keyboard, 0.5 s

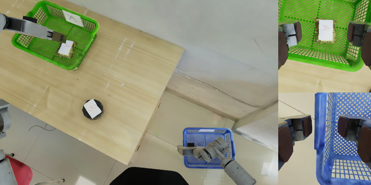R 243 1631 122, -6 98 17, 100 7 -2, 56. L -404 832 518, 10 92 38, 96 1 -27, 100. Camera 1712, -4 95 30, 100 4 0

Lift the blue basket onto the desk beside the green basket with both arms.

R> d1 r2 s1 z45
